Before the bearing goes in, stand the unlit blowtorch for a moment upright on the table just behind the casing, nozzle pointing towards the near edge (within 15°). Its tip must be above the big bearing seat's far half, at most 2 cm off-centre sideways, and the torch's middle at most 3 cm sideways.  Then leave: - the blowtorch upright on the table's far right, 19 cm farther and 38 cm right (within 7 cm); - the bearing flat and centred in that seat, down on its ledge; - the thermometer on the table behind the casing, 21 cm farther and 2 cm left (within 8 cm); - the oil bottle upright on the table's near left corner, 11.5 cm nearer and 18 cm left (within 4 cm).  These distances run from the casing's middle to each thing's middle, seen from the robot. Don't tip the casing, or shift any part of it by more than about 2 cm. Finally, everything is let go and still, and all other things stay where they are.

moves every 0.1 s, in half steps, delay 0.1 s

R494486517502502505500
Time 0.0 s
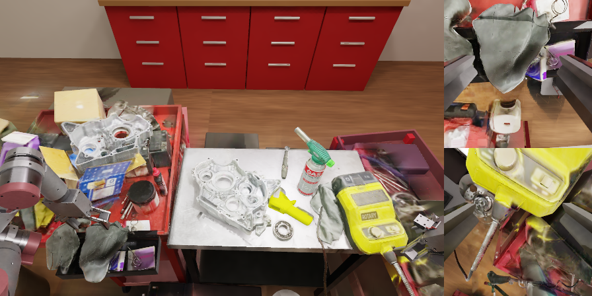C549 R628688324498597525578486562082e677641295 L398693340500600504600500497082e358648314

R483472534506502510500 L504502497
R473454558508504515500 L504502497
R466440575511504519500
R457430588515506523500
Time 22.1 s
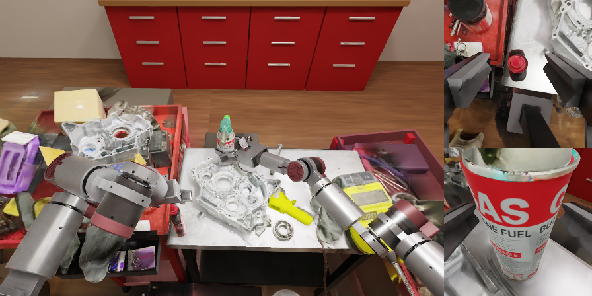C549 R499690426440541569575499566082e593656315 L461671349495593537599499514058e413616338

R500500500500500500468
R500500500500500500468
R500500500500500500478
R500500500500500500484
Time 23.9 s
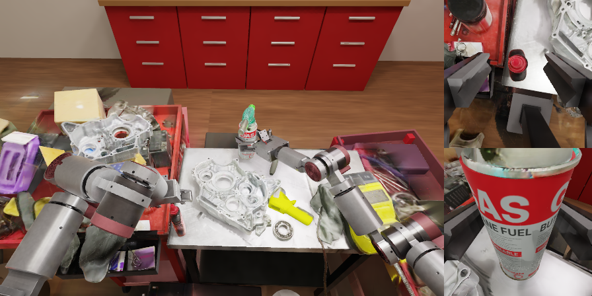C549 R523679427457542580588499547066e603664311 L461671349495593537599499514058e413616338

R628496500501532498490
R628496500499532497490
R630496501498530499490
R629496503500528500490
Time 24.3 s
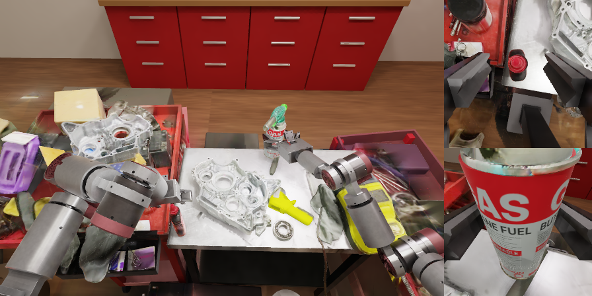C549 R550677427478542588597499525066e608670306 L461671349495593537599499514058e413616338

R630500501501528498490
R628502500501526498490
R627508502500524500490
R629512503500522500490
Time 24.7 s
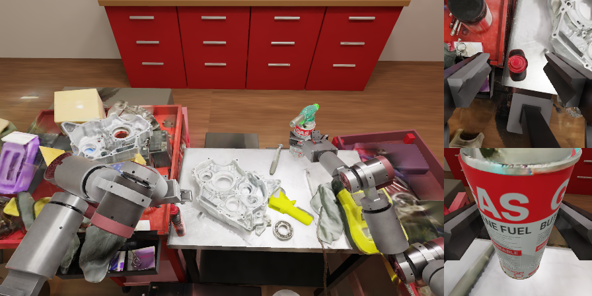C549 R580677427498542591600499503066e617674303 L461671349495593537599499514058e413616338

R625512501501520498490
R619514500501518498490
R592516500500514500490e548502491
R572518501500512500490e541500494
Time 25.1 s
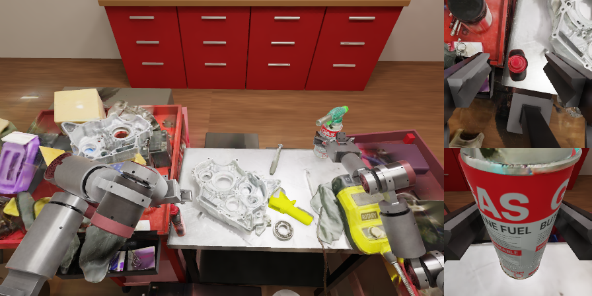C549 R602680427508541591600499491066e624676300 L461671349495593537599499514058e413616338

R546518501499506497490
R527522500501504498490
R513526500
R504532500
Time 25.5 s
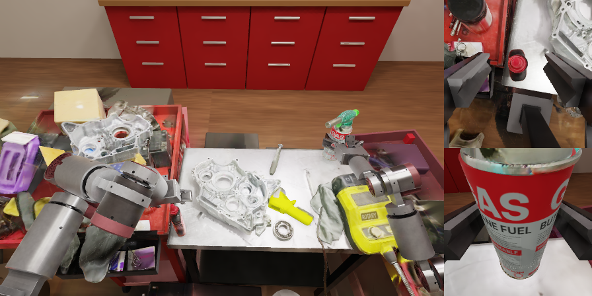C549 R610685427513541590599499486066e630677298 L461671349495593537599499514058e413616338

R500530500
R500528500
R500516500
hold
